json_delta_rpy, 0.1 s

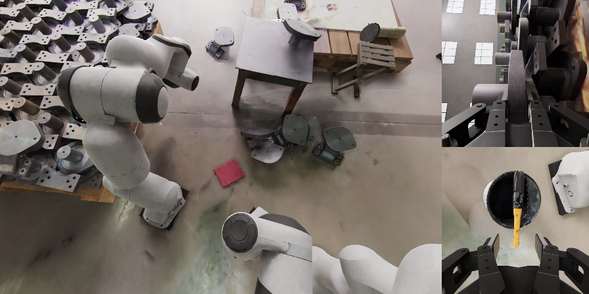R -19 -40 278, -11 -29 -95, -32 -90 31, 47. L 544 741 290, 19 98 -7, 3 -7 -100, 19. Camera 34 100 960, 31 14 -94, 40 -92 0

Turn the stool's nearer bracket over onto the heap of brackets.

{"left": {"position": {"x": -2.5, "y": 0.2, "z": -3.5}, "rotation": {"roll": 0.6, "pitch": 0.0, "yaw": -1.2}, "grip": 0.00}}
